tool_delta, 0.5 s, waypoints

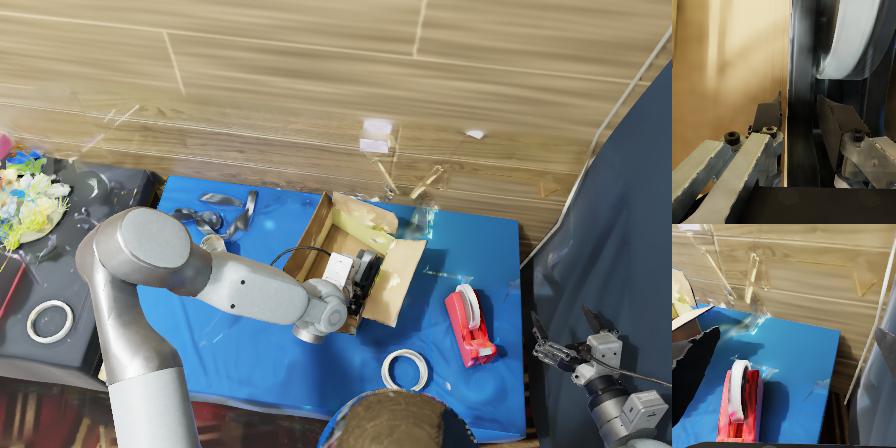R 418 928 333, -18 27 95, 98 3 18, 92. L 53 1154 463, 20 86 47, 92 0 -40, 23. Camera 1181, 2 88 47, 100 -2 0

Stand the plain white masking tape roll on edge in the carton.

L558500370500500500499
